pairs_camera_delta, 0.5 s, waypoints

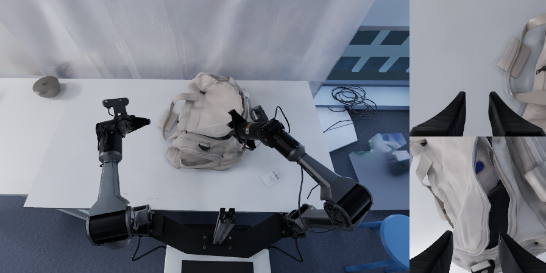R 107 -26 839, -39 -6 92, 51 81 27, 41. L -281 -57 838, -7 -17 98, 99 -11 6, 20. Camera 945, -1 -51 -86

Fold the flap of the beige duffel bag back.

R: position x=+4 y=+1 z=+13 rotation rx=-0.8 ry=+0.4 rz=+2.8 grip=+1 | L: position x=+0 y=+0 z=+0 grip=+1
